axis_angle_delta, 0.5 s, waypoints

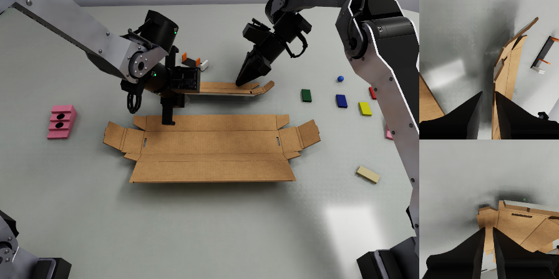R 467 -80 17, -17 61 -77, -96 7 27, 9. L 398 55 35, 52 -34 -78, 82 -6 57, 16. Camera -88 8 471, 62 -1 -78, -2 -100 0

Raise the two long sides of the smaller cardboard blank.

right position: -0.1 0.0 -0.2; rotation: -0.86 0.28 -0.43 0.5; gripper: 0.9
left position: 0.1 0.0 0.1; rotation: -0.09 -0.99 0.08 0.4; gripper: 0.0
